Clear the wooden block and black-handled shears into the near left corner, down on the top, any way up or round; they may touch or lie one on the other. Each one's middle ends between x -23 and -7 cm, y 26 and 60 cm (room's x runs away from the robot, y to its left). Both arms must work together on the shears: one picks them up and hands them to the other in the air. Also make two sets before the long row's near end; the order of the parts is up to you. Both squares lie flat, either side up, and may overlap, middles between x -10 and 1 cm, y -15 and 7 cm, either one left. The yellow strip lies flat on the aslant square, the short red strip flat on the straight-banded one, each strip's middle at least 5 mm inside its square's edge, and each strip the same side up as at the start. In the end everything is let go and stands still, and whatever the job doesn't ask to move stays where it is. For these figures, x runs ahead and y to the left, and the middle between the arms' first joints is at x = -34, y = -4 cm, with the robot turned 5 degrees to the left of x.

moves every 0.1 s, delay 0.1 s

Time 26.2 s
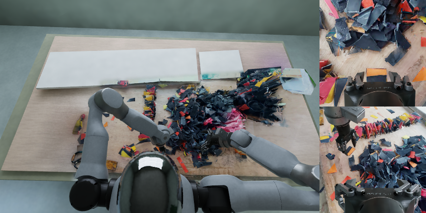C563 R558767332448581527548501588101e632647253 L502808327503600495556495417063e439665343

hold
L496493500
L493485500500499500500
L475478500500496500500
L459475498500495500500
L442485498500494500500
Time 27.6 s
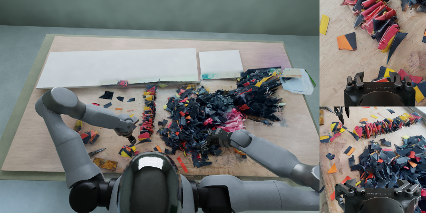C563 R558767332448581527548501588101e632647253 L453799342504600496574494432066e402648331

L501504565502493500500e534498515
L499510551501494501500
L496516541501495501500
L498517521e525509511
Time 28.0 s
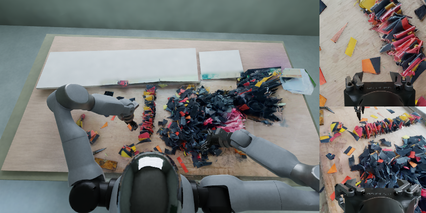C563 R558767332448581527548501588101e632647253 L454801365504600498579496439069e412648335

L499513512e526502508
L497507505
L496503502
L498502498
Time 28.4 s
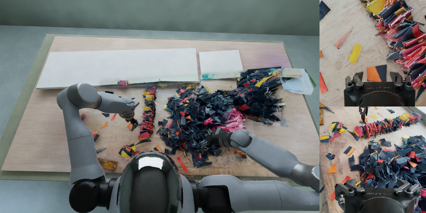C563 R558767332448581527548501588101e632647253 L454805369504600499580496440069e418650338

L499502498
L499502498
L499502498
L499501499
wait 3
L500503499500499500500
L500506499
